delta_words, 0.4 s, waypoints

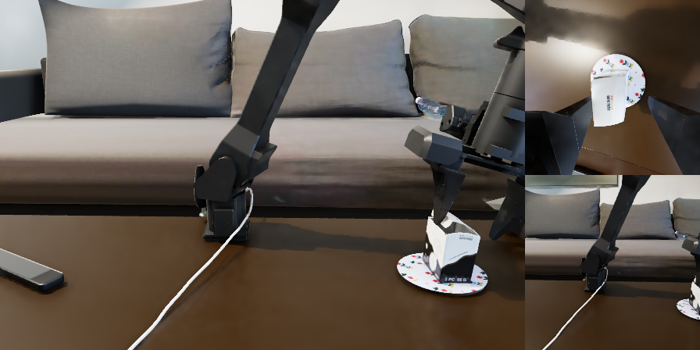R 235 190 470, -27 96 2, 96 27 -1, 65. Camera 259, 0 27 96, 100 1 0

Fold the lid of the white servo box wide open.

R right 16 up 19 near 1 tipright 2
